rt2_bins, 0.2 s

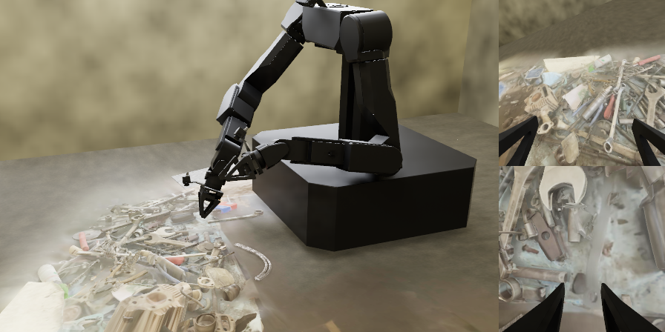R 440 -23 63, 41 17 -90, -13 -96 -24, 39. L 440 240 290, 93 2 -36, -10 -95 -31, 99. Camera 891 1694 876, -32 -88 -34, -94 34 0

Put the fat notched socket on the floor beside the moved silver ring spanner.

0 136 131 128 131 123 127 154 128 128 128 128 128 128 3
